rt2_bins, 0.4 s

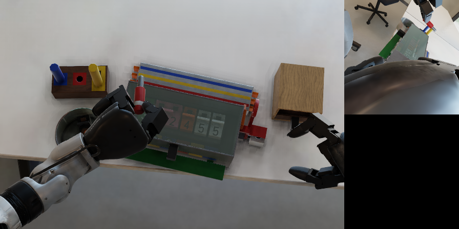R 262 -169 156, 5 92 -38, 85 16 51, 51, tips -31 49 136, -32 106 128, -56 38 53. L 331 93 153, 71 -20 -67, 1 -96 29, 15, tips 28 72 126, 29 94 123, 58 42 50. Camera 44 21 1020, 30 2 -95, 5 -100 0

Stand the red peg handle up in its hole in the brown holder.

0 128 128 128 128 128 128 101 128 128 128 128 128 128 128 128 128 129 147 132 99 158 165 255 128 128 128 128 128 128 128 128 128
